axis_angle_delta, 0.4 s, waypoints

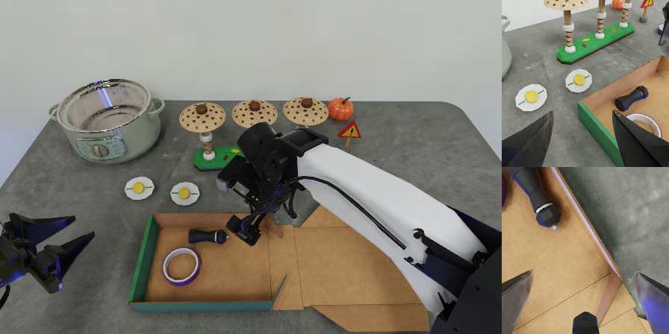R 373 -42 96, 14 24 -96, 85 -53 0, 86. L 297 248 186, 74 -52 -42, -57 -82 0, 49. Camera 73 -34 605, 65 0 -76, 0 -100 0

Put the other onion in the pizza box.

right position: 5.6 -11.4 0.1; rotation: 0.01 -0.01 -1.00 26.2; gripper: 8.6
left position: 0.1 -0.1 0.0; rotation: 0.71 -0.27 -0.65 0.8; gripper: 5.0
